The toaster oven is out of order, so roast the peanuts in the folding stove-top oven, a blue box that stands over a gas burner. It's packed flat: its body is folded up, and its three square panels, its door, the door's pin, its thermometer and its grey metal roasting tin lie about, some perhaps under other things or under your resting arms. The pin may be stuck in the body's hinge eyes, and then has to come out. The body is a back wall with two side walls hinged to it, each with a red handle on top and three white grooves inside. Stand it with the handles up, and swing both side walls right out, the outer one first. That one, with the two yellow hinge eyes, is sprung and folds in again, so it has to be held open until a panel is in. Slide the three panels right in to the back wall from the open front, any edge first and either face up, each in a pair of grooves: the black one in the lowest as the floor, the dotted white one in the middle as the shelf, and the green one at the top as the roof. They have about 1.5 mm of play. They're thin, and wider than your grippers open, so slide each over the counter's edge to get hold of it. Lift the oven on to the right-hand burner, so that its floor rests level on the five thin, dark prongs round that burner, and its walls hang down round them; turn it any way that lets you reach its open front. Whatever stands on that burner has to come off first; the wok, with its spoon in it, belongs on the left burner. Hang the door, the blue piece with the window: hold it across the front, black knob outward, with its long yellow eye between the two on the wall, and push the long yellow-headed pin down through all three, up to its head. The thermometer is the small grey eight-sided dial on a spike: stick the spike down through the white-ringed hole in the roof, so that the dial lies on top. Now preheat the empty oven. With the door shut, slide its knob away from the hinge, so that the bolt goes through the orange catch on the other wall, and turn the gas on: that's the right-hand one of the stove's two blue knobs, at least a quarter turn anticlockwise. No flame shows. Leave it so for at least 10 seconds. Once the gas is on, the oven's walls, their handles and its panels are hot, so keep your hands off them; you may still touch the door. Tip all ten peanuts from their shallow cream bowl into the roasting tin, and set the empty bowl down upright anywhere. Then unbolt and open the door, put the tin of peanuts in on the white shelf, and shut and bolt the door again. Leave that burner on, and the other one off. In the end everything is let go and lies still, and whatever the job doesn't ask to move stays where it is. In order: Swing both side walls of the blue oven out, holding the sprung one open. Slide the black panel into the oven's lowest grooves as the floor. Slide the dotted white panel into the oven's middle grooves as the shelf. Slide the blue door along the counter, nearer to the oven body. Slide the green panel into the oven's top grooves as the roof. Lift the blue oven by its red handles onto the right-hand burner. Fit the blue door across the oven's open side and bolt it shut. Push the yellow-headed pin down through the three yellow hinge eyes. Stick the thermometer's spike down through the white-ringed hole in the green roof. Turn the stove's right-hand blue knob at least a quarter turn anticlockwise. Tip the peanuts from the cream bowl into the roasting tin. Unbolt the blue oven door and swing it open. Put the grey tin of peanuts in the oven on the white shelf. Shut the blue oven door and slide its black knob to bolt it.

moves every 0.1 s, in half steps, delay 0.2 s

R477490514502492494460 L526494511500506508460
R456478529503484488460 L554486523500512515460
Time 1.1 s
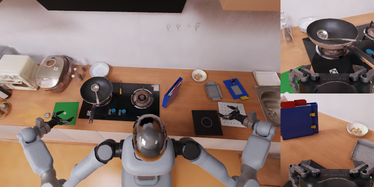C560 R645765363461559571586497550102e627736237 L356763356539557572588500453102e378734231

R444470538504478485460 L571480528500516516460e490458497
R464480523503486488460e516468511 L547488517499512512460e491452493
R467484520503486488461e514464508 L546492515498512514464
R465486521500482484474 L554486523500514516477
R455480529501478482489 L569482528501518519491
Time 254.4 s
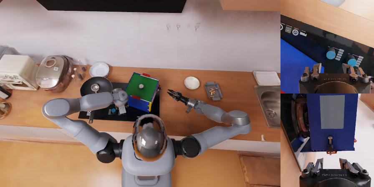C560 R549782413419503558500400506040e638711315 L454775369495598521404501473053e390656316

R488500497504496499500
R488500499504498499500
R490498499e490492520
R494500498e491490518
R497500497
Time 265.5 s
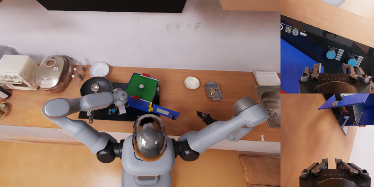C560 R606778362460558571472418550018e609648307 L454775369495598521404501473053e390656316

R555510528487512494500
R565508535488512492500
R542506522493508496500
R542508522499508498500
R555516528502512499500
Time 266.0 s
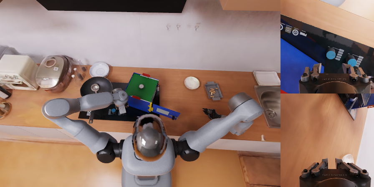C560 R617780368469565570474424559018e606647311 L454775369495598521404501473053e390656316

R564518532502514499500
R540514520500510500500
R540516521504508499500
R552522529508512500500
R560526531508516502500
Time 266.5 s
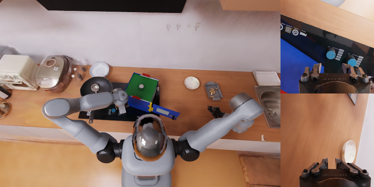C560 R630783375477563574481422560018e612653313 L454775369495598521404501473053e390656316

R540518521506510502500
R538520521506508500500
R550528529508512500500e531540507
R556534530508514502500e536548506
R538522519504510501500
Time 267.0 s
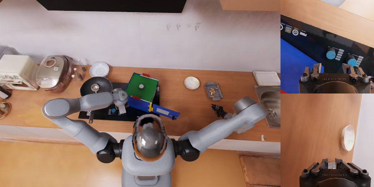C560 R643789382485557581489418556018e620661312 L454775369495598521404501473053e390656316

R538522521504510499500
R548530530508512500500
R550536529508512502500
R538524519504510501500
R532516519504508499500
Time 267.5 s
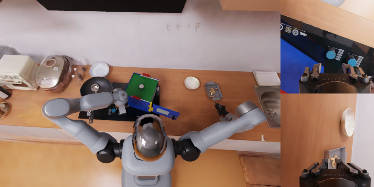C560 R655797389493552585496415552018e628672312 L454775369495598521404501473053e390656316

R530516519506508500500
R527518514504508501500
R522516510502506501500
R520510512
R516510509502504501500
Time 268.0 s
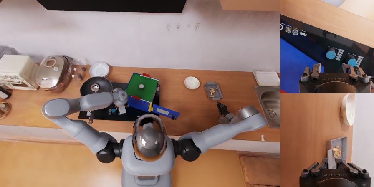C560 R662801393499549587500413549018e632679309 L454775369495598521404501473053e390656316

R512506508
R509506505502502501500
R511506505
R509508505502502499500
R509506505502504499500
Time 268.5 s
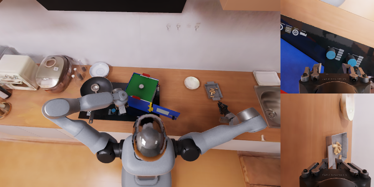C560 R665803395501548588502412548018e634683308 L454775369495598521404501473053e390656316

R505504504
hold
hold
hold
hold
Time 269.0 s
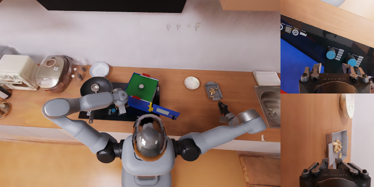C560 R666803395502547588502412547018e637688305 L454775369495598521404501473053e390656316

R501512517513500499500
R502526536525500499500
R505530533523500500500
R510518532518502501500
R509508534510502501500
R507508527
R501504527
